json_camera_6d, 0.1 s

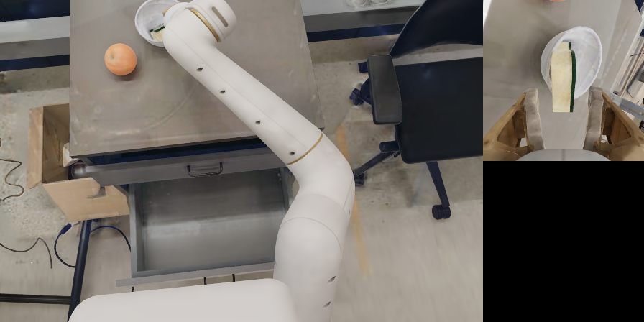R -147 -305 948, -30 -31 90, -44 -80 -42, 57. Camera 929, 0 -30 -95
{"arm": {"position": [-0.147, -0.305, 0.948], "rotation": [-0.846, 0.522, -0.108, -0.438, -0.797, -0.416], "gripper": 0.057}}

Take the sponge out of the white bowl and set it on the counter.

{"arm": {"position": [-0.152, -0.310, 0.964], "rotation": [-0.847, 0.521, -0.108, -0.437, -0.797, -0.418], "gripper": 0.051}}
